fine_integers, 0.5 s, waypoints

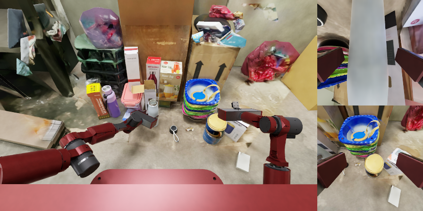R 582 -367 379, 74 0 -67, 1 -100 1, 86. L 729 45 145, 73 -41 -54, 49 87 1, 92. Base. Camera 91 -2 994, 65 0 -76, 0 -100 1
58166,-36676,37879,28672,160,12791,8629,72921,4502,14506,5567,20878,-2856,9160,0,0,0

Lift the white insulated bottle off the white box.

56467,-34732,38175,28665,126,12807,8437,74620,3403,10590,5535,20886,-2868,9165,-24,-13,-5
